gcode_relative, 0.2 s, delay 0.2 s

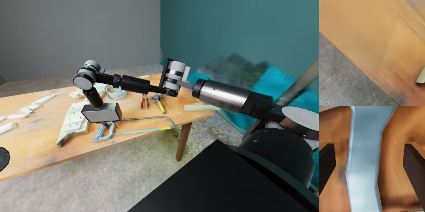R 573 -15 21, 15 -7 -99, -45 -89 0, 43. L 540 436 252, 58 1 -82, 47 -83 32, 74. Base. Head -34 38. Camera 123 -32 458, 66 -43 -62, -55 -84 0

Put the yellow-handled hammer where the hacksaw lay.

T1 G91 G1 X4.8 Y-27.6 Z39.0 A-0.5 B-1.2 C1.0 S43.4
